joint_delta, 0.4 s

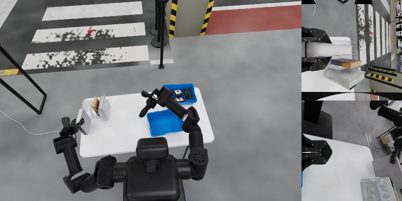R joints -72 -15 68 -59 -28 41 82, 488 64 225, -38 62 -69, 91 13 -39, 0. L joints 4 40 37 -102 17 54 -39, 495 573 210, 80 -5 -59, -6 -100 0, 35. Camera -168 0 1443, 55 -2 -84, -6 -100 -2

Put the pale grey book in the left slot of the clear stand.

L375522400609488485529465
